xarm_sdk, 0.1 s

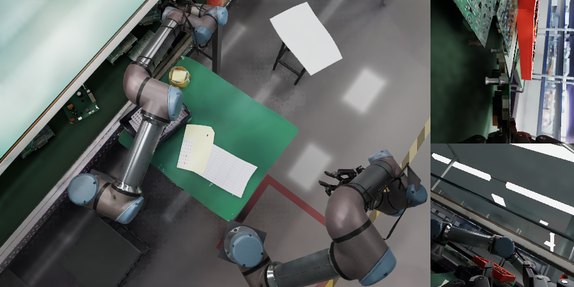R 331 -502 229, 0 97 23, 87 -11 49, 36. L 867 379 69, 0 97 -26, -10 25 96, 4. Camera 65 -165 1467, 20 7 -98, 34 -94 1
right.set_servo_cartesian([331.0, -501.6, 229.3, 64.8, -57.5, -158.2])
right.set_gripper_position(353)
left.set_servo_cartesian([867.1, 379.1, 68.6, 104.9, 5.5, -178.3])
left.set_gripper_position(38)

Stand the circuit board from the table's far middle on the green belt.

right.set_servo_cartesian([331.0, -501.7, 229.2, 64.9, -57.4, -158.3])
right.set_gripper_position(348)
left.set_servo_cartesian([867.7, 377.4, 54.3, 108.3, 6.5, -177.6])
left.set_gripper_position(184)
